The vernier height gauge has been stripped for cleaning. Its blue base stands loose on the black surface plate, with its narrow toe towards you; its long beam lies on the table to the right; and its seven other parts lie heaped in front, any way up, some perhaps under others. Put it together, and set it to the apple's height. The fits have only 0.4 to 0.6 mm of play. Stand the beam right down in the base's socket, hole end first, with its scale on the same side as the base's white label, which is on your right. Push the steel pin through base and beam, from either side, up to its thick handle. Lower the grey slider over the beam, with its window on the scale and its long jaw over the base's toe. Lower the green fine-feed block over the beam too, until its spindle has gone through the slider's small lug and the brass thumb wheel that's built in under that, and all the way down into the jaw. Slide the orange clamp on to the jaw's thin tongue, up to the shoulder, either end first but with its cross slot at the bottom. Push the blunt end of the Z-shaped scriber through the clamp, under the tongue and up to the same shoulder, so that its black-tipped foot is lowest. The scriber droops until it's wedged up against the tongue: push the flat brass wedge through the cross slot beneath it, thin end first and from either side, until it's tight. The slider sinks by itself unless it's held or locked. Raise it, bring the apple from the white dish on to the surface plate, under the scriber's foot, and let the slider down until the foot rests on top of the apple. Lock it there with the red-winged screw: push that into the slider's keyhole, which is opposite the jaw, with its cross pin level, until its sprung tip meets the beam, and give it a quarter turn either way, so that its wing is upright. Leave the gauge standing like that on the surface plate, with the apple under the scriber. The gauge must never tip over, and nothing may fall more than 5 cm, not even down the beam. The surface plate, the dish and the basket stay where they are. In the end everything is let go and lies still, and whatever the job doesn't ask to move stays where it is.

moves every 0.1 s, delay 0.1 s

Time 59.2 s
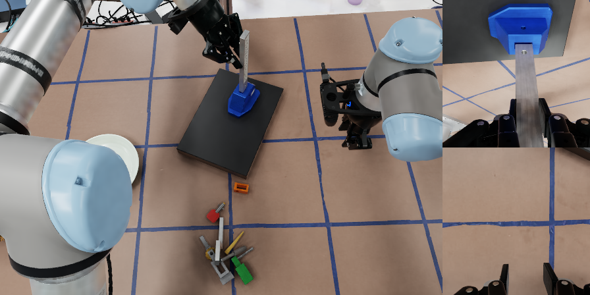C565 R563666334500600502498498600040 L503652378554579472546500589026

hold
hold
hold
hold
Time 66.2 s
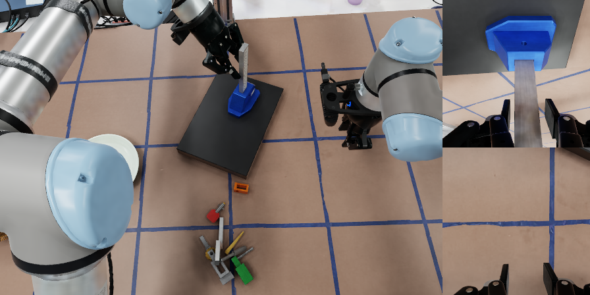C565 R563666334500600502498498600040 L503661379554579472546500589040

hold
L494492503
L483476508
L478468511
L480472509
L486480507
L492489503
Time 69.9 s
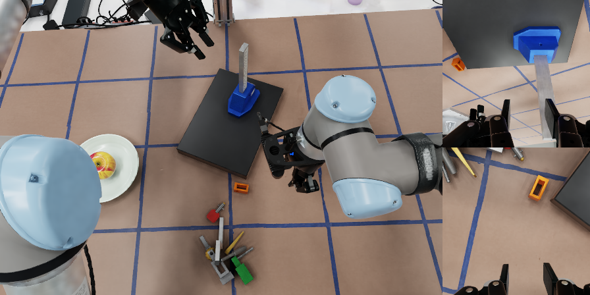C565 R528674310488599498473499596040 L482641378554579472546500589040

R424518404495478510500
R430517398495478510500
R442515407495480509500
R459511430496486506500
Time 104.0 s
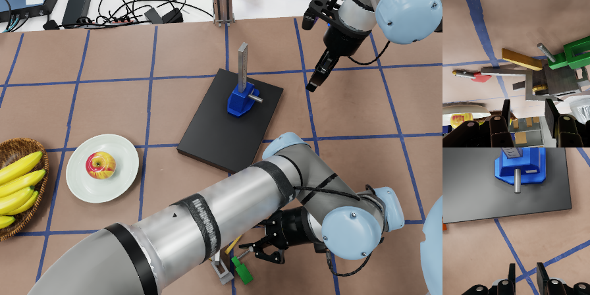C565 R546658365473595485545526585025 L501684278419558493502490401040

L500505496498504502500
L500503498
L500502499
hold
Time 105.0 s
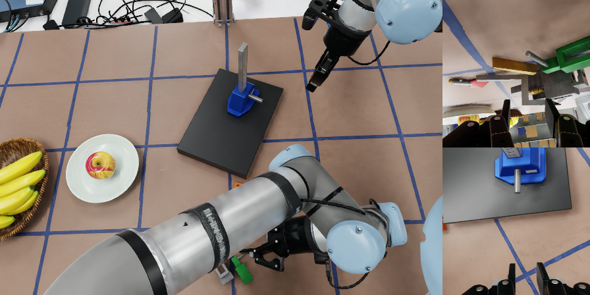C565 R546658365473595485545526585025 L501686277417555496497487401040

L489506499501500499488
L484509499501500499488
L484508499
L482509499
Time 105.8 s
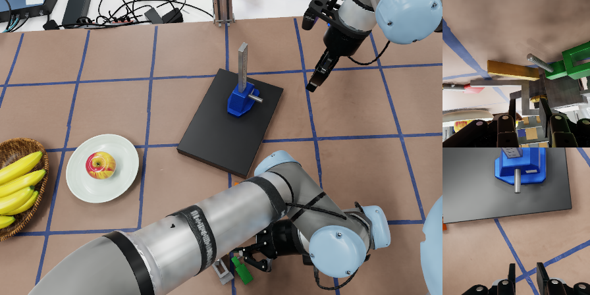C565 R546658365473595485545526585025 L495690276417556496497488401028

L483510500
L487507500
L490505500
L493503500
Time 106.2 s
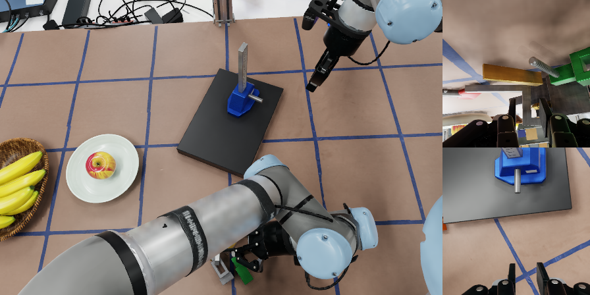C565 R546658365473595485545526585025 L491692276417556496497488401028

L494503500
L495502500
L495502500
L496501500
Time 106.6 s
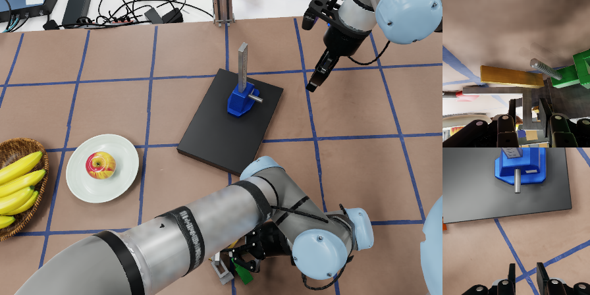C565 R546658365473595485545526585025 L490693276417556496497488401028

L497500500
L498500500500500500473
L499499500500500500473
L499499500500500500473
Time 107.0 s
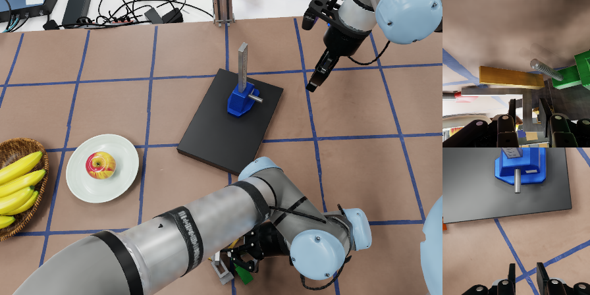C565 R546658365473595485545526585025 L489694276417556496497488401028

hold
L500499500500500500482
L500500500500500500491
L500494500500500500491
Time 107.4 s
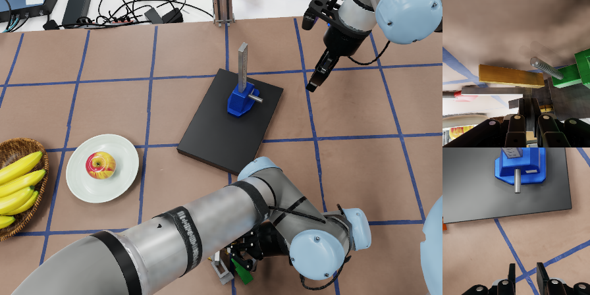C565 R546658365473595485545526585025 L489693276417556496497488401009

L500488500500500500491
L500482500
L500479500
L501476501
L501476500
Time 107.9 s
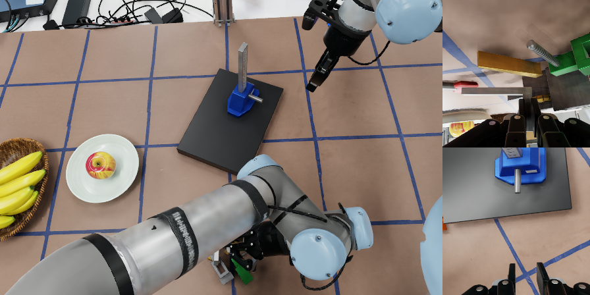C565 R546658365473595485545526585025 L488690276417556496497488401009

L501479500
L501485500
L501491500
L501495501
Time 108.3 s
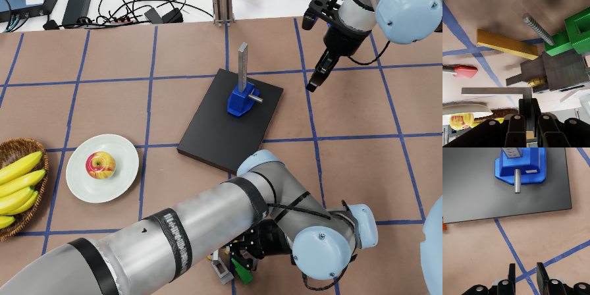C565 R546658365473595485545526585025 L488685276417556496497488401009

L501498501
hold
hold
hold
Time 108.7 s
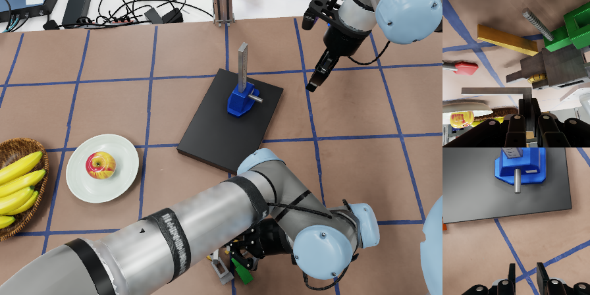C565 R546658365473595485545526585025 L489684276417556496497488401009

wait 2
L498498500499499498491
L493491503498496491491
L487481506497493482491
L480470509496490471491
L476461512497490461491
L475455515500491453491
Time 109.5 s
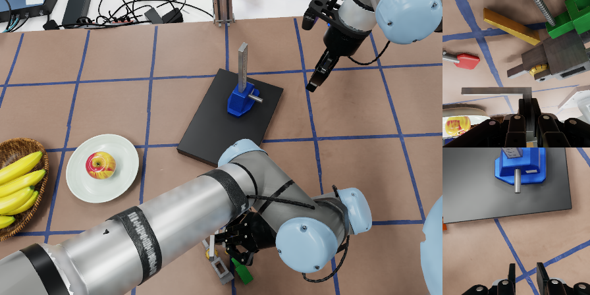C565 R546658365473595485545526585025 L486680277426566491500487401009

L476451517504495450491
L478451517507498451491
L482455516510501457491
L486465512509502467491
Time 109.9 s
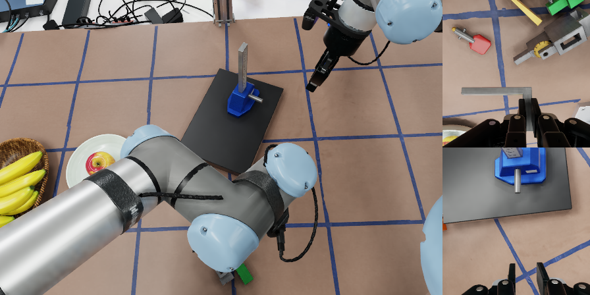C565 R546658365473595485545526585025 L480667282462592490501489401009

L491476508507502479491
L495486504505501488491
L497493502502500494491
L499497500501500497491
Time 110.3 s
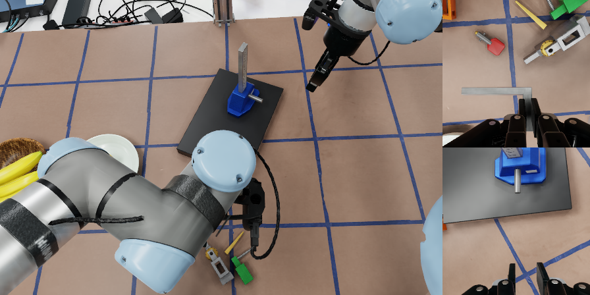C565 R546658365473595485545526585025 L478662284478597496498495400009

hold
hold
hold
hold
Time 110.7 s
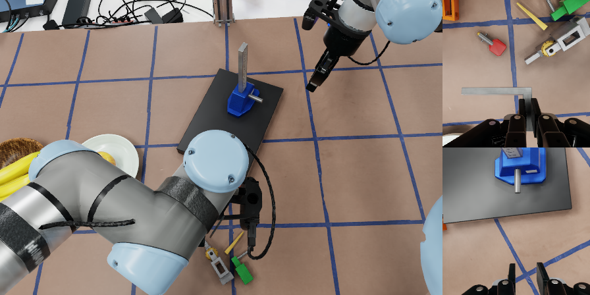C565 R546658365473595485545526585025 L477661284480598496498496400009

L497505500499500499491
L490516503496499495491
L481532505492498488491
L471548508489497480491
L463560509488495471491
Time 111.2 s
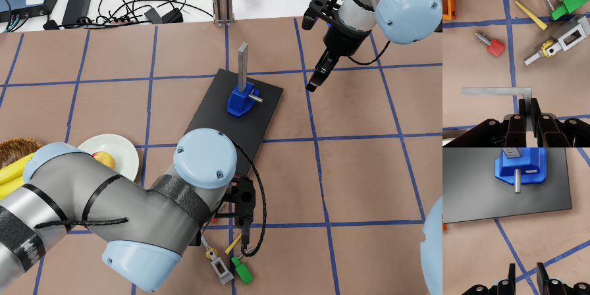C565 R546658365473595485545526585025 L475666285486599492499491400009

L458565510491495464491
L457564510495494459491
L460557511502493456491
L464546511509493457491
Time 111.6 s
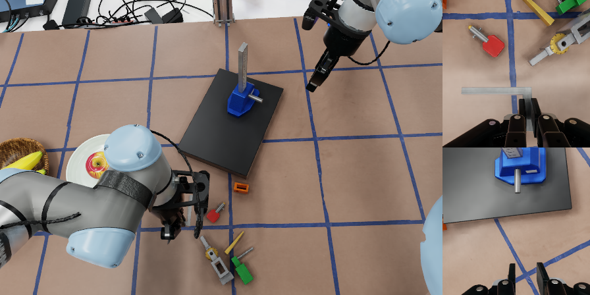C565 R546658365473595485545526585025 L464682287517597484499484401009

L470534511514493461491
L476523510516493467491
L482514509514494476491
L488508506510496485491
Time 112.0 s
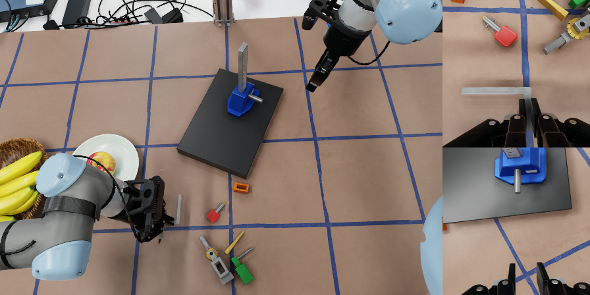C565 R546658365473595485545526585025 L457690289547588496502495400009

L493504504506497491491
L497502502503499496491
hold
hold
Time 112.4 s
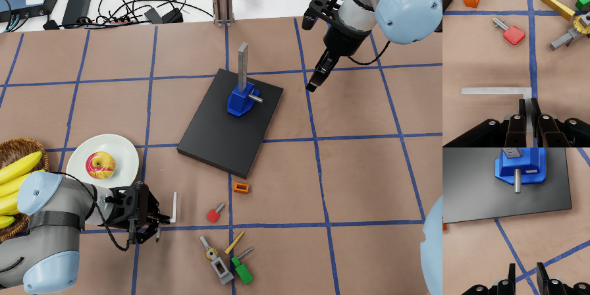C565 R546658365473595485545526585025 L456691290553584502504500400009

hold
hold
L500506500
L500512500
L500518500
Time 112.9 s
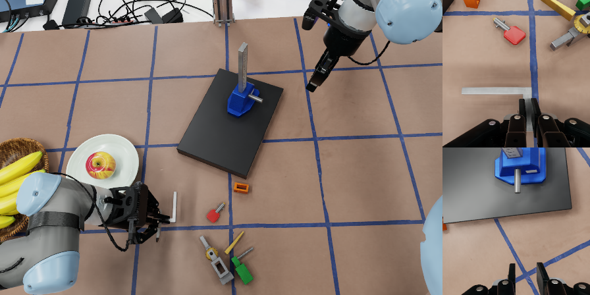C565 R546658365473595485545526585025 L456691290554584502504500400009

L500521500
L500517500
L500513500
L500509499
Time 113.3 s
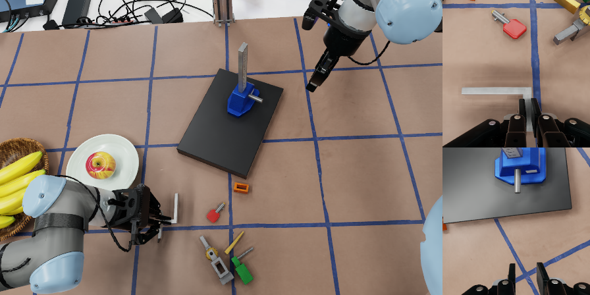C565 R546658365473595485545526585025 L456696290554584502504500400009

L500507499
L500506499
L500505500
L500505500
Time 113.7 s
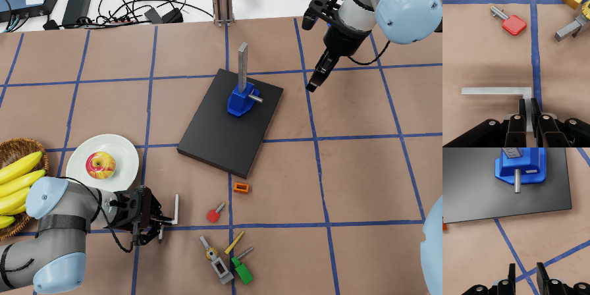C565 R546658365473595485545526585025 L456698290554584502503500400009

L500503500
L500502500
L499501500500500500514
L499500500500500500513
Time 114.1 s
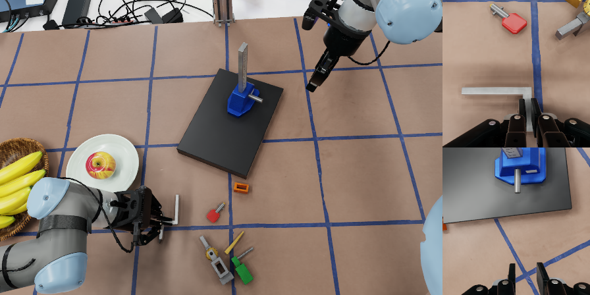C565 R546658365473595485545526585025 L456698290554584502503500400009

L499500500500500500513
L499500500500500500513
L497495499500500500510
L494490499
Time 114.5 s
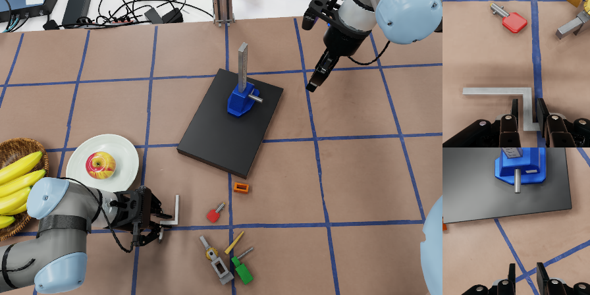C565 R546658365473595485545526585025 L455698290554584502503500400023

L491485499
L488481500
L487479501
L486478501
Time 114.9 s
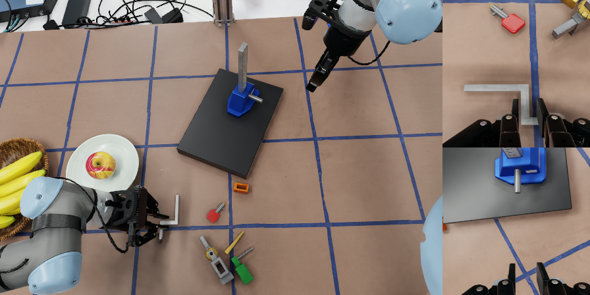C565 R546658365473595485545526585025 L454696290554584502503500400022

L487479501
L490484501
L493489501
L496493501
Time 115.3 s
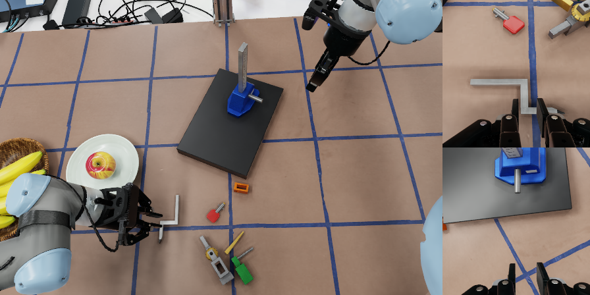C565 R546658365473595485545526585025 L451691290554584502503500400022

L498496501
L499498501
hold
hold
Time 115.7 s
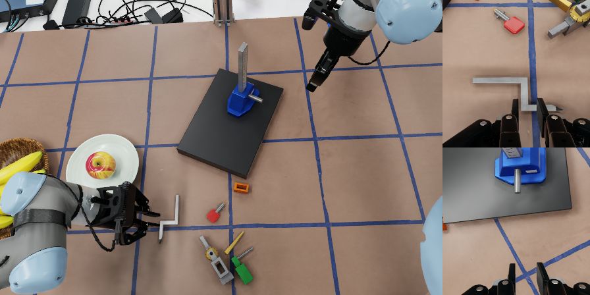C565 R546658365473595485545526585025 L450690290554584502503500400022

hold
hold
L505500499500504500500
L518499494499514500500
L535496487499529499500
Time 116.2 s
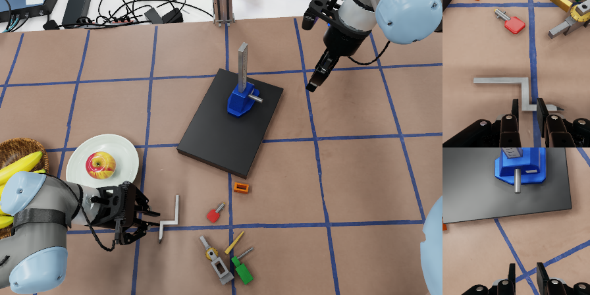C565 R546658365473595485545526585025 L450689290554584502503500400022

L555493477498546498500
L570490467498560497500
L580487457497568495500
L581486451496570494500
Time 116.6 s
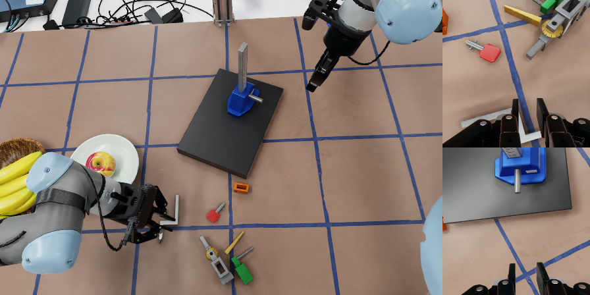C565 R546658365473595485545526585025 L462688286552584483470499405022

L574487450496564494500
L558489457496551494500
L538493469497534496500
L522496481498520497500
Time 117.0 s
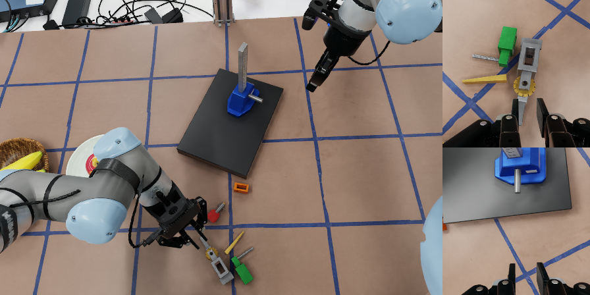C565 R546658365473595485545526585025 L481685274538580454423500436022

L511498490499510499500
L505499495499505499500
L502499497
L501499498
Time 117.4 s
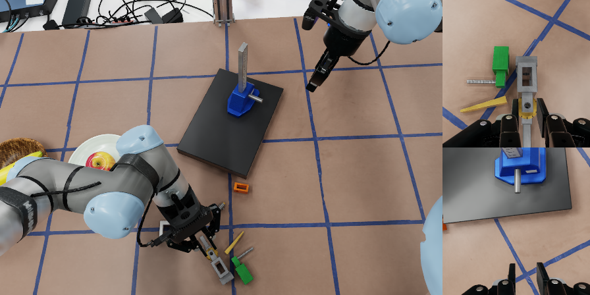C565 R546658365473595485545526585025 L484684272535579450418500443022

hold
hold
hold
hold
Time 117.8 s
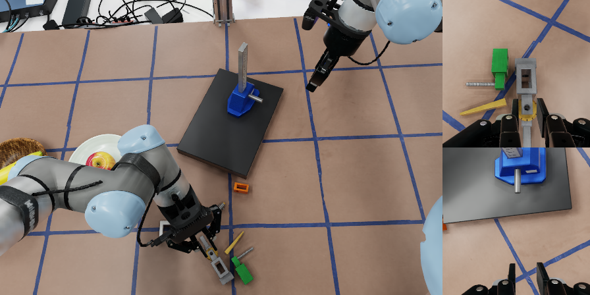C565 R546658365473595485545526585025 L484684271534579450417500444022

hold
L501504498500500500516
L502508496500500500516
L503512494500500501516
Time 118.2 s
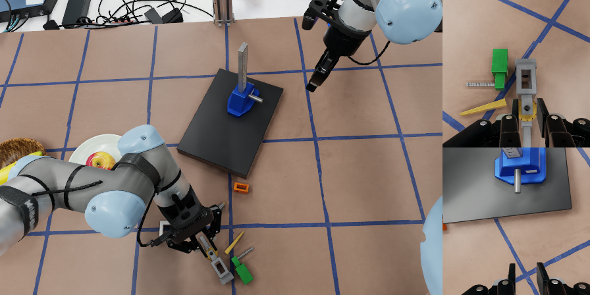C565 R546658365473595485545526585025 L484684271535579450417500444022

L504514492500501501516
L505516490500501501507
L506518489
L507519487
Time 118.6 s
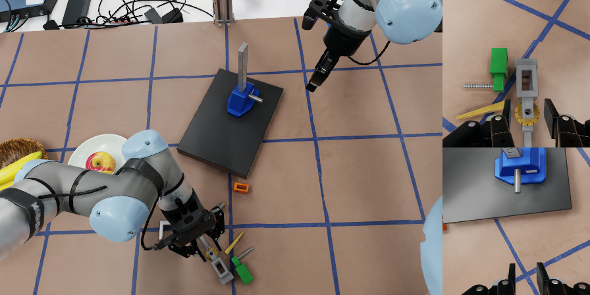C565 R546658365473595485545526585025 L485687270534579449417500444038

L508520487
L508520487
L507517489
L505513491
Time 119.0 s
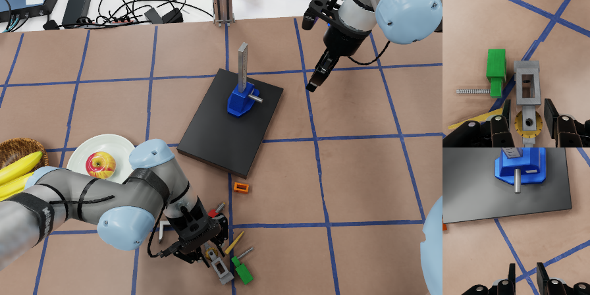C565 R546658365473595485545526585025 L487692267534579449417500444038

L503509493
L502507495
L502506496
L502505496
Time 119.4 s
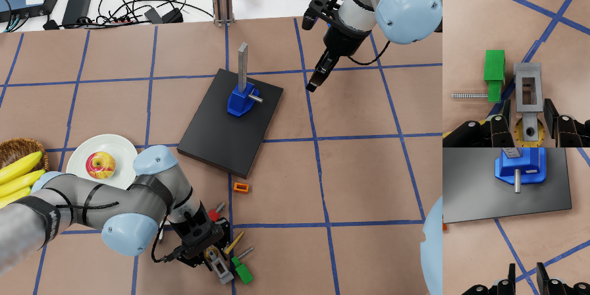C565 R546658365473595485545526585025 L488694265534579449417500444038

L502505496
L501504497
L501503498
L500502499500500500462
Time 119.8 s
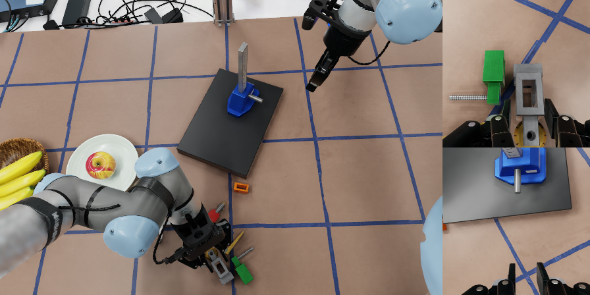C565 R546658365473595485545526585025 L488695265534579449417500444038

L500501499500500500462
L500501499500500500462
hold
L500500499500500500471
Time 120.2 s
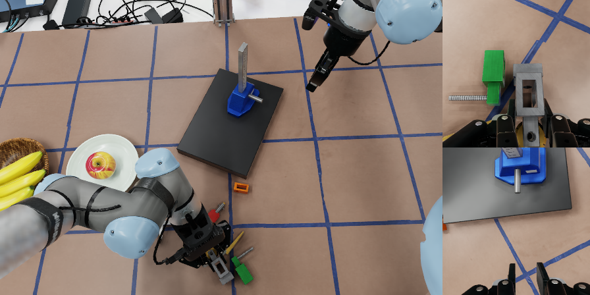C565 R546658365473595485545526585025 L488695265534579449417500444028

L500500499500500500473
L500500499500500500473
L500500499500500500473
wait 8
L500494499
L500488499
L499482499
L500477501
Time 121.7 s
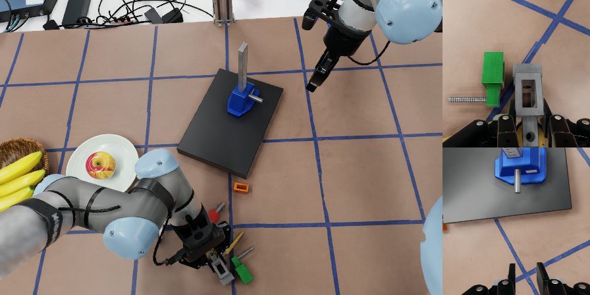C565 R546658365473595485545526585025 L488694264534579449417499444027

L500475502
L500474502
L500478502
L500484502
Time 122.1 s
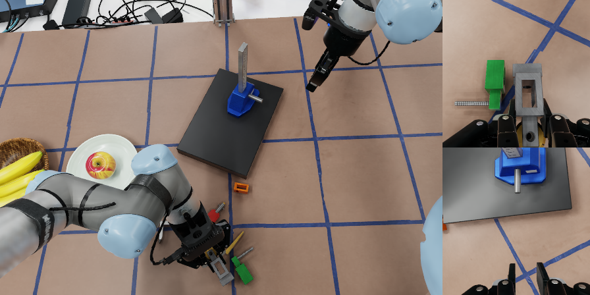C565 R546658365473595485545526585025 L488689264534579449417499444027

L500490501
L500494501
L500496501
L500497501
